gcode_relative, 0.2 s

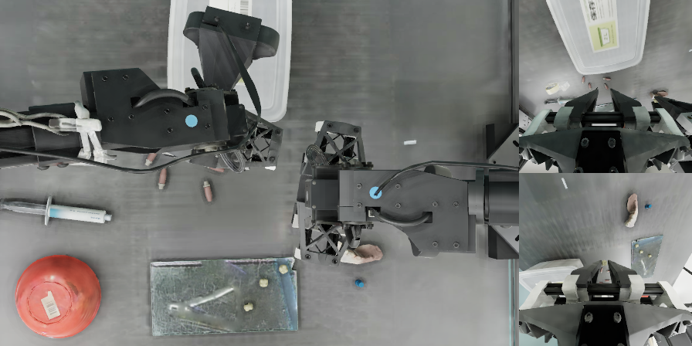R 1 -114 124, -1 1 -100, -98 17 1, 10. L 61 11 123, -2 -2 -100, -21 -98 2, 25. Camera 16 12 859, 1 -8 -100, 0 -100 8

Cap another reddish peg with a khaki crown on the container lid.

T1 G91 G1 X0.0 Y0.0 Z0.3 A0.0 B0.0 C0.0 S0.0
T2 G91 G1 X-31.3 Y-2.0 Z-20.3 A0.7 B-0.2 C12.1 S25.8
